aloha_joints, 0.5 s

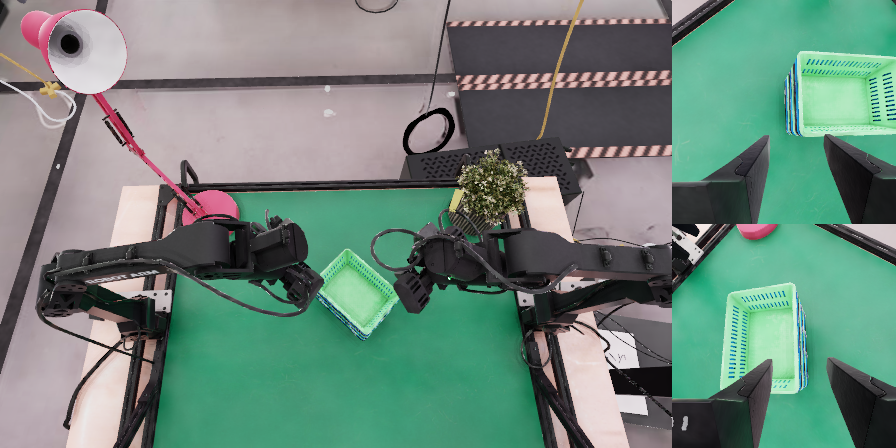R joints -4 80 82 -57 12 42, 59 -115 252, 24 55 -80, 69 -68 -25, 39. L joints 8 93 95 -66 -10 -38, 70 92 247, 22 -41 -89, -69 -71 16, 38. Camera -145 17 967, 38 0 -92, -2 -100 -1
[0.131, 1.620, 1.654, -1.161, -0.177, -0.665, 0.49, -0.062, 1.389, 1.431, -1.002, 0.207, 0.730, 0.49]

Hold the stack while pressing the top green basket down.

done
